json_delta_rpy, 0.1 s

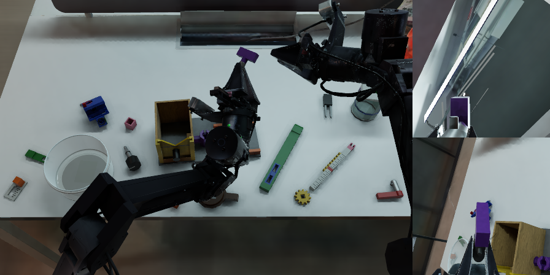R 490 -112 333, 44 82 -37, 26 -51 -82, 30. L 501 -40 279, 96 -2 29, -24 51 83, 14. Camera -4 -5 852, 51 4 -86, 6 -100 0

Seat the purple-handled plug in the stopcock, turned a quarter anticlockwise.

{"left": {"position": {"x": -0.1, "y": -0.1, "z": -0.4}, "rotation": {"roll": 0.1, "pitch": 0.0, "yaw": -0.1}, "grip": 0.00}}
